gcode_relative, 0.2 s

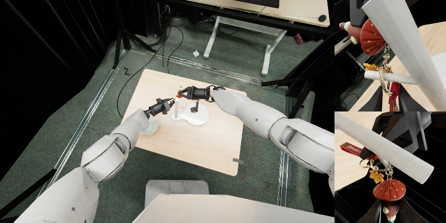R 629 -3 243, 28 84 -46, -26 53 81, 23. L 621 40 174, 56 -81 -15, -75 -42 -50, 19. Base. Camera 164 61 1058, 40 2 -92, 1 -100 -1

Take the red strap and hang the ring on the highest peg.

T1 G91 G1 X3.2 Y-5.3 Z-5.7 A1.0 B0.1 C-0.6 S0.0
T2 G91 G1 X-10.3 Y14.2 Z7.9 A-0.1 B-0.1 C-0.2 S24.3
